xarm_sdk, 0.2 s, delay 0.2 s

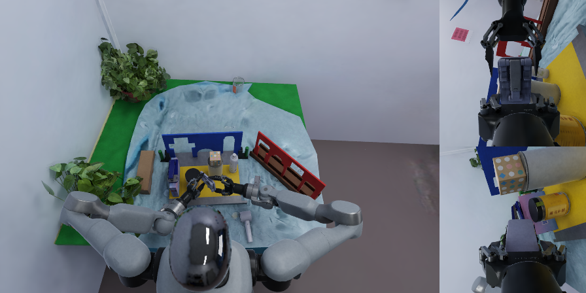R 428 12 212, 26 95 -15, -24 -8 -97, 87. L 459 45 198, 83 -54 -16, -24 -9 -97, 67. Camera -132 -40 1397, 55 1 -84, 2 -100 1
right.set_servo_cartesian([428.1, 12.2, 212.0, -98.6, 11.8, -17.1])
right.set_gripper_position(727)
left.set_servo_cartesian([458.8, 45.1, 197.7, -99.4, -11.7, -121.3])
left.set_gripper_position(563)

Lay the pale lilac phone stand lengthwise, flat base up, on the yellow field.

right.set_servo_cartesian([429.3, 11.9, 211.1, -98.9, 12.0, -17.0])
right.set_gripper_position(227)
left.set_servo_cartesian([459.3, 45.0, 198.3, -99.4, -11.6, -121.3])
left.set_gripper_position(223)
